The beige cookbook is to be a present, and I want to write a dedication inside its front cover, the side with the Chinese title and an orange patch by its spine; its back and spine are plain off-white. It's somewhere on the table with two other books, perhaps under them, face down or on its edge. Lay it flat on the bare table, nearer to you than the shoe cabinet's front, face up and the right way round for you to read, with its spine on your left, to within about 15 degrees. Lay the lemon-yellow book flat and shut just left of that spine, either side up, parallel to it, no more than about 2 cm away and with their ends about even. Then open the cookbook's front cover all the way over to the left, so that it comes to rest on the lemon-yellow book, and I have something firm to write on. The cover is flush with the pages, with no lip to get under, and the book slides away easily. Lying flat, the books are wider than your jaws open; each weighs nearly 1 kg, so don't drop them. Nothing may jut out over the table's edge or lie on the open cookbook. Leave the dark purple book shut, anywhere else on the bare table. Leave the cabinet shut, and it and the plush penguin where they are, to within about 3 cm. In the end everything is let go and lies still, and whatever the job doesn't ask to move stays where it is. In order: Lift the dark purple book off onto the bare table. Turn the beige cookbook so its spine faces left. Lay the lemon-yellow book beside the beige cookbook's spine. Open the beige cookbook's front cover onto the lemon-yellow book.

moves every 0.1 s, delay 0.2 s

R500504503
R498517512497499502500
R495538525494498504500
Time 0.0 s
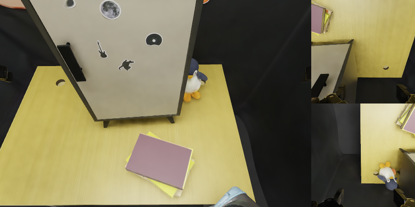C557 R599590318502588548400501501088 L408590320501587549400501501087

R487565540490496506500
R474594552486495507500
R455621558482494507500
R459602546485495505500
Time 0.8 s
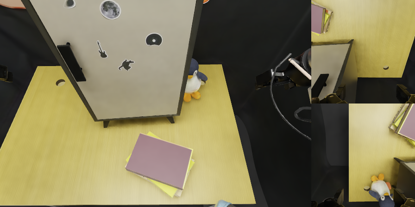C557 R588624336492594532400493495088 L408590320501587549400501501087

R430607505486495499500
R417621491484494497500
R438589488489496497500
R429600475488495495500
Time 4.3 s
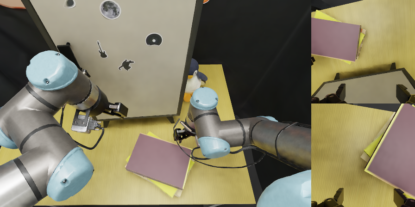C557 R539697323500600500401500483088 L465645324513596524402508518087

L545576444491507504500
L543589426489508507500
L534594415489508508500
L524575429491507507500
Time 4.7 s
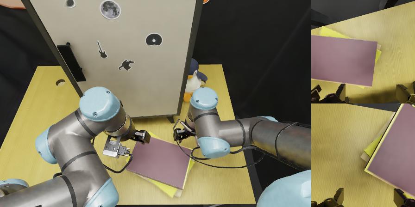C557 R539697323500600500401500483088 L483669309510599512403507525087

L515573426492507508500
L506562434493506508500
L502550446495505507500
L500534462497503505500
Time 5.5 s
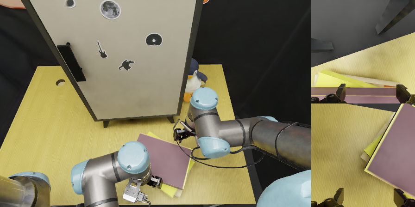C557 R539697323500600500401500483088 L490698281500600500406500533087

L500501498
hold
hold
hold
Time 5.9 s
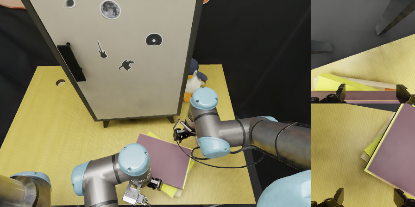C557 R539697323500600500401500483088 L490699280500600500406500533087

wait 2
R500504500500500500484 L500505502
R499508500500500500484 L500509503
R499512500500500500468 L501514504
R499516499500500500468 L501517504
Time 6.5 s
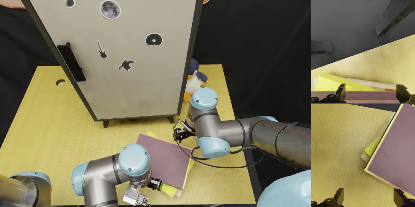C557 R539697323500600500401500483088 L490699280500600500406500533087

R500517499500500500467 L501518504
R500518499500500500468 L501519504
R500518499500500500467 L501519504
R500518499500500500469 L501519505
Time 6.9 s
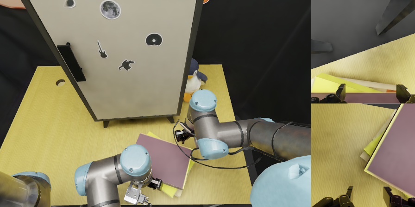C557 R539700323500600500401500483056 L491703281500600500406500533087

R500518498500500500467 L501519505
R500518498500500500469 L501519505
R499516496500500500475 L501516506
R498514495500500500476 L502514507
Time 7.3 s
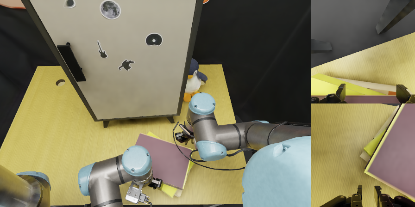C557 R539705323500600500401500483024 L491708282500600500406500533087

R497510492500500500491 L502510509
R496507489500500500492 L504506512
R499504485 L501504513500504500500
R502502481 L498502514500509500500
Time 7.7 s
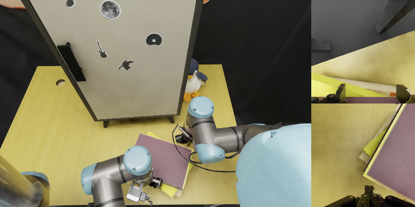C557 R539708323500600500401500483001 L491711283500600500406500533087

R503501483 L497501512500510500500
R505500482 L494500512500513500500
R506500481 L492500513500516500500
R507500478 L490500513500518500500
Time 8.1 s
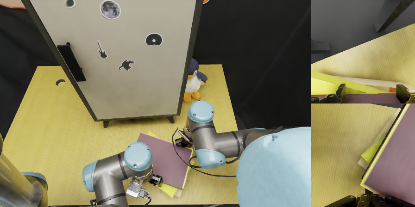C557 R538709319500600500401500483000 L491712286500600500408500538087

R506500482 L492500511500515500500
R505500481 L492500511500516500500
R504500480 L492500512500516500500
R504500478 L491500513500518500500
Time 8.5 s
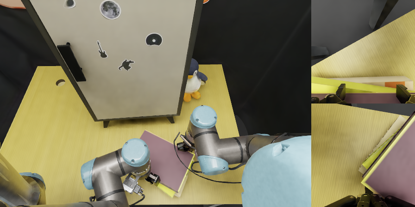C557 R540709314500600501401500483000 L489712289500600500414500550087

R503500482 L493500512500515500500
R503500480 L493500513500516500500
R502500479 L493500513500516500500
R501500477 L493500515500518500500
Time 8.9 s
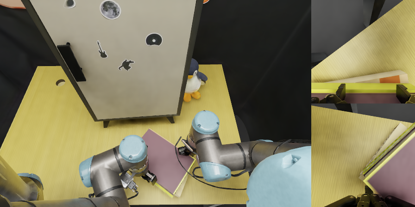C557 R541709310500600501401500483000 L487712291500600500420500560087

R501500481 L494500512500515500500
R500500480 L495500513500516500500
R498500479 L495500514500516500500
R498500477 L495500515500518500500
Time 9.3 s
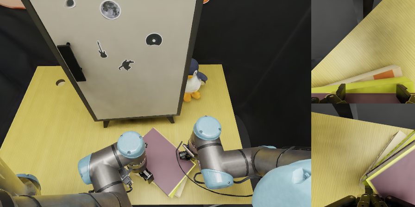C557 R541709305500600501401500483000 L485712294500600499430500572087

R498500481 L496500513501515500500
R497500480 L497500514501516499500
R496500480 L497500515501516500500
R496500482 L498499513500514499500
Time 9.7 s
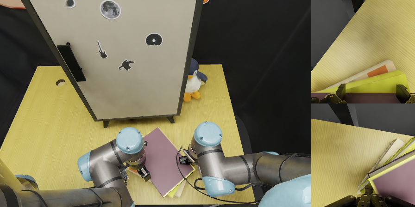C557 R541709300500600500401500483000 L484712297500600500441500581087

R501498488 L502499512500511500500
R506496494 L504499511500508500500
R511494500499500501500 L509500510500505500500
R515492504 L512500510500503500500
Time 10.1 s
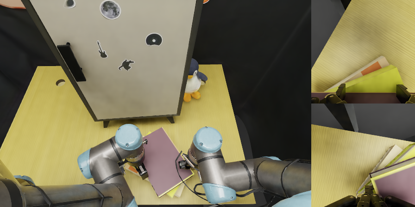C557 R540708296500600501401500483000 L484712300500600500450500587087

R517491507499500502500 L515500510
R518490509499500503500 L516500510
R516491509499499503500 L515500509
R514490511498498506514 L515500509
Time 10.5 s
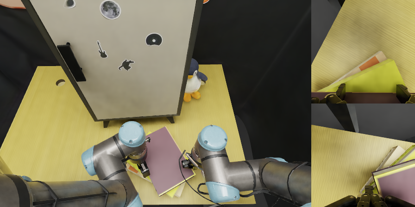C557 R543707297499600500401499483000 L486712302500600500453500588087

R513489512497497509510 L516500509
R511488514495496514520 L517500509
R510487516494495518519 L518500509
R508486517493495521517 L519500510
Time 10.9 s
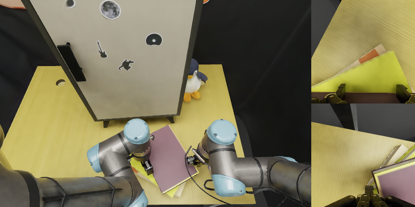C557 R547705299495600498402495482007 L489712304500600500453500588087

R508485518493494523519 L519499510
R506485518493494523521 L513499507
R505484518493494523520 L506499503
R502485517493494523522 L499498499
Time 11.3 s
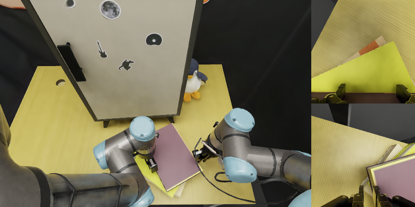C557 R549702303479597491405478478025 L494712307500600500454500589087

R500486517493494523520 L494496497
R497487516493495523517 L493490496
R495488516493495523517 L492484496
R492489515493495522512 L493480496
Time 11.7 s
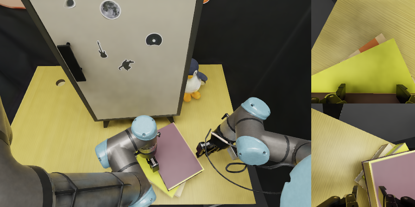C557 R550698307462591484412459475046 L494712307500600500454500589087

R490490515493495521512 L493478497
R492493511495496516506 L495482498
R490494511495496515511 L495482498
R488495510495496514506 L495483498
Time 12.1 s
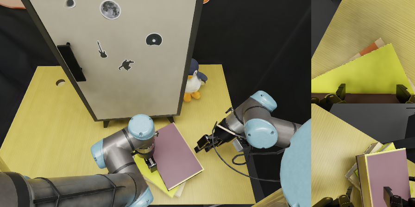C557 R548695311447581477423442475060 L492707306500600500454500589087

R489496509496497513505 L496485498
R489496508496497512508 L496486499
R489496507497497511500 L496486499
R489496507497497511509 L497490499
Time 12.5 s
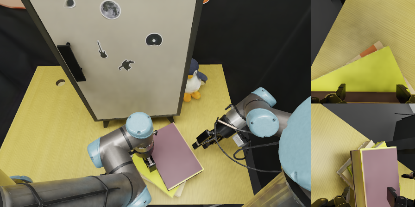C557 R545694313438573472431432475068 L491704305500600500454500589087

R489497507497497511509 L498493500
R489497507496497510506 L498496500
R489497506496498510506 L499497500
R490497506497498509506
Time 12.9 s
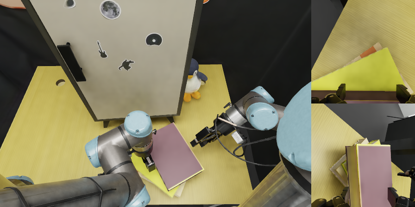C557 R543693315433567468438426475074 L491701305500600500453500589087

R491497505497498508505
R492498505498498508506
R492498504498498507505
R493498504498498506500
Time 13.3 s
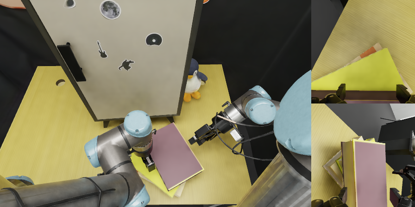C557 R540692316428560465444420476080 L491701305500600500454500589087

R494498504498499506500
R494498503498499505500
R495499503498499504505
R495499503498499504505
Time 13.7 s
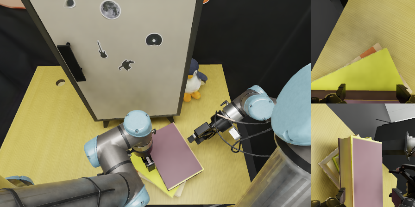C557 R539692317426556463449417477083 L491700305500600500454500589087

R496499502499499504505
R496499502499499504505
R496499502499499504500
R496499502499499503500
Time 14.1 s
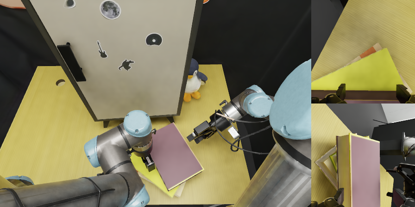C557 R538692318424553462452415477087 L491700305500600500454500589087

R496499502499499503500
R496499502499499503500
R497499502499499503500
R497499502499499504500
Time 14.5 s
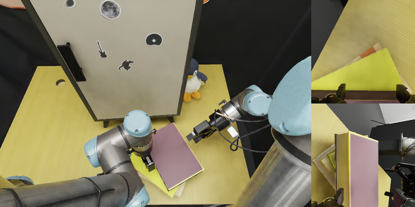C557 R537691319423551461455414478087 L491700305500600500454500589087

R497499502499499504500
R497499502499499503500
R498500501
hold
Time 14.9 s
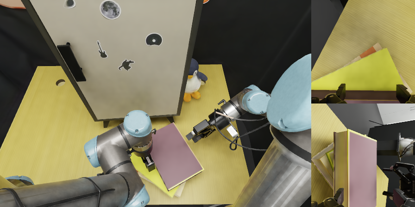C557 R536691319422548460457412478087 L491700305500600500454500589087

hold
hold
hold
hold
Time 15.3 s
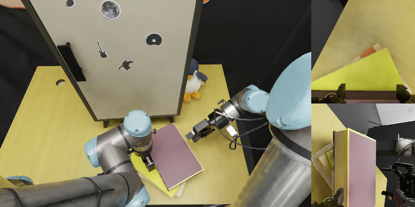C557 R536691319422547459459412478087 L491700305500600500454500589087

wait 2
R499505500 L496501496501495499500
R499511499 L492502492501491499500
R499517499 L488503488502487498500
R498518498 L489502488502487498500
R498520497 L487502486502485498500
R498521497 L487503485502484498500
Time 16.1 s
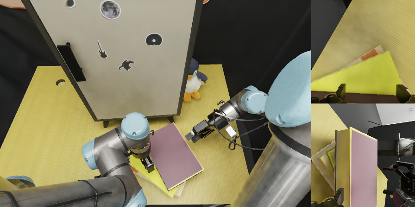C557 R535693320422547459459412478087 L489701304500600500449500586087

R498523497 L486503484502483498500
R498520497 L487502486502485498500
R498521497 L487502485502484498500
R498521497 L486502485502484498500
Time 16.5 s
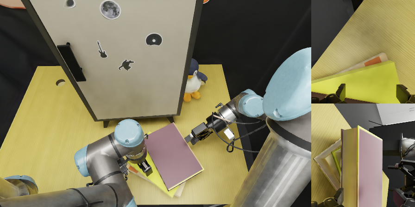C557 R535698319422547459459412478087 L486702300502600502437499578087

R498523497 L485503484502483497500
R498520498 L487503486502485498500
R497519497 L486503485502484498500
R497518497 L486503485502484498500
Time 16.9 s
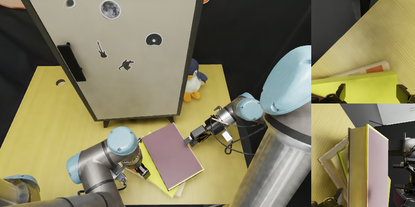C557 R535703319422547459459412478087 L482703296503600504427499569087

R494515495 L485503484502482497500
R492512494 L485503483502482497500
R491508494 L487502486502484498500
R489505494 L489505488502487498500
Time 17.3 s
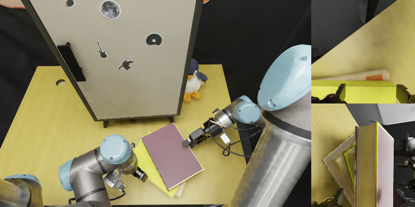C557 R534708318422547459459412478087 L479704292504600506419499558087

R488503493 L491508490502489498500
R487501493 L494513493501492499500
R487501492 L496516495501495499500
R486500492 L497514497500497500500
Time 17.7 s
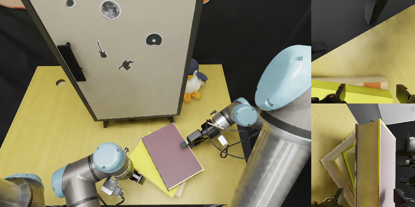C557 R531709317422547459459412478087 L476705289505600509412500548087

R486500492 L498510498
R487498493 L499506499
R487497493 L500503500
R490491494
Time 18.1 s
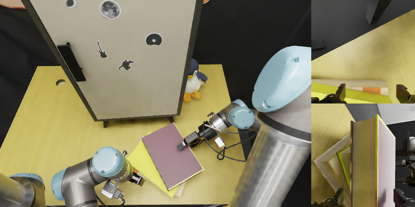C557 R528709315422547459459412478087 L475708288505599509411500545087

R492486496
R495482497
R496480498
R497480498
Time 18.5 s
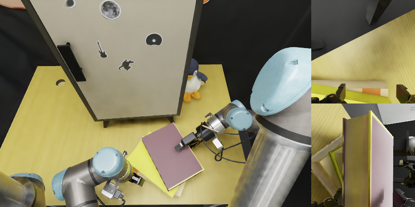C557 R525708313422547459459412478087 L475709288504600509411500545087

R498480498
R498482498
R498483499
R498485499
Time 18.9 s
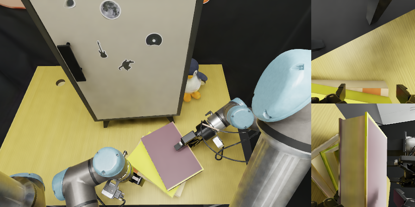C557 R525703313422547459459412478088 L475709288504600509411500545087

R499488499
R499489499
R499490499
R499491499
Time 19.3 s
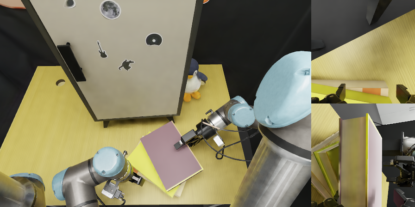C557 R524700313422547459459412478088 L475709289504600509411500545087

R498491499
R498491499
R498492499
R499493499
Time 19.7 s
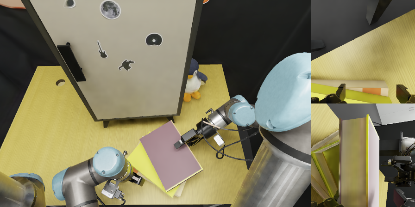C557 R524698313422547459459412478088 L475709289505599509411500545087

R499493499
R499494499
R499494499
R499494499
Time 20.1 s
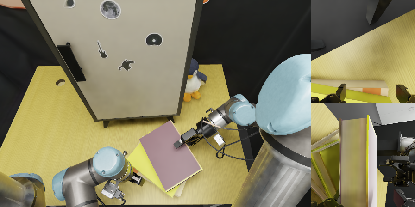C557 R524696313422547459459412478088 L475709289505599509411500545087

R499495499
R499495499
R499495499
R499495499
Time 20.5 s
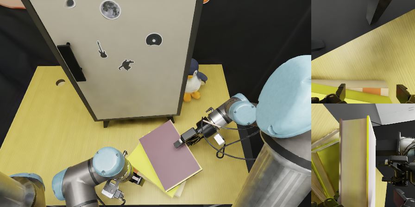C557 R524695313422547459459412478088 L475709289505599509411500545087

R499495499
R499495499
R499495499
R499496499
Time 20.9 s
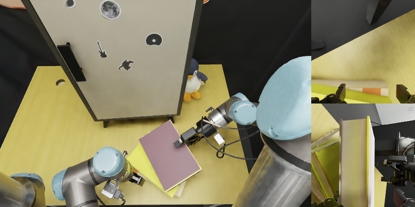C557 R523694312422547459459412478088 L475709289505599509411500545087

R500497499500500500460
R500497499500500500460
R500498500500500500460
hold
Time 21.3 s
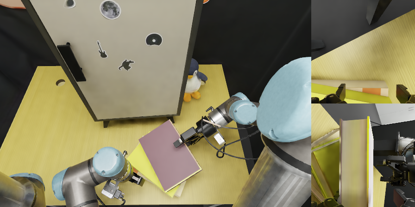C557 R523694312422547459459412478088 L475709289505599509411500545087

R500499500500500500460
R500500500500500500460
R500500500500500500460
R500500500500500500460
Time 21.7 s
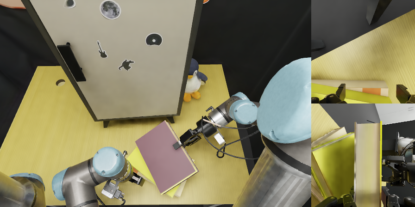C557 R523693312422547459459412478048 L475709289505599509411500545087

R500500500500500500460
R500500500500500500460
R500500500500500500460
hold
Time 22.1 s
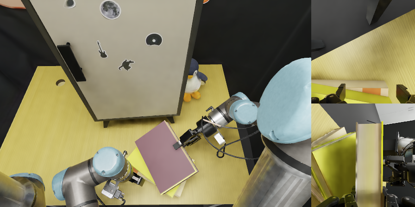C557 R523693312422547459459412478044 L475709289505599509411500545087

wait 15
R497496498502500496490
R494491497504500493490
R491487495505500489490
R490484495506500488490
R490482494507500487490
R490481494507501486490
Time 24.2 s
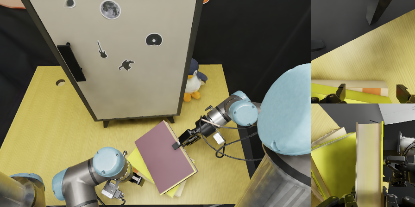C557 R522691312424552460454414476044 L475709289504600509411500545087

R490480493507501486490
R491481493507501486490
R492480493507501487490
R493480493507501487490
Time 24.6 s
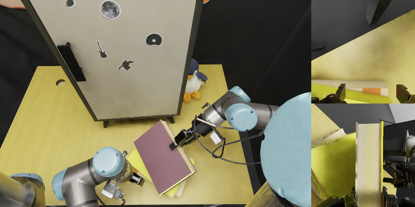C557 R520687310431562463445422471044 L475709289504600509411500545087

R493479494507502487490
R494480494507502487490
R496485496505501491490
R497490497503501494490
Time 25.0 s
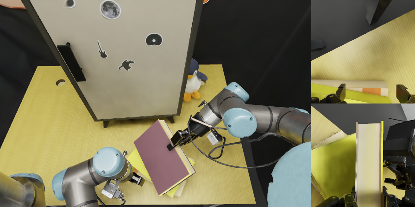C557 R518682308438571468436430468044 L475709289504600509411500545087

R499494498502500497490
R499497499
hold
hold
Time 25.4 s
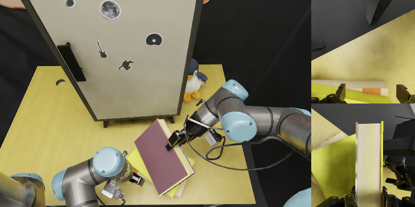C557 R517679308442576471432435466044 L475709289504600509411500545087

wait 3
R506500500500502499490
R512500500500504499490
R518500500500505499490
R522499500500506499490
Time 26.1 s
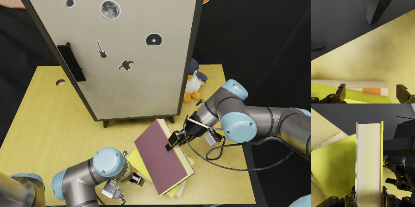C557 R517679307442576471432436465044 L475709289504600509411500545087

R524499500500506499490
R525499500500506499490
R525499499500506498490
R525499499501506498490
